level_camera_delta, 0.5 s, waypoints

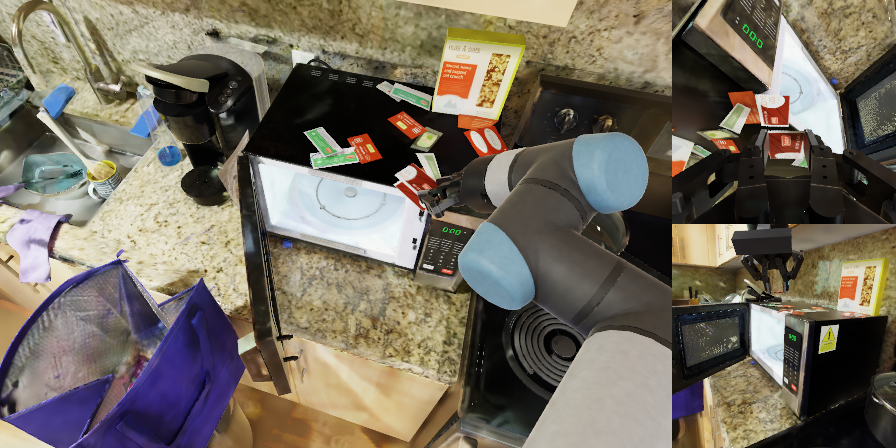R 156 509 446, -36 74 57, -80 7 -60, 31. Camera 871, 0 80 60, 100 0 0

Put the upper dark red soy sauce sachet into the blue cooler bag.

R308497452478495482469
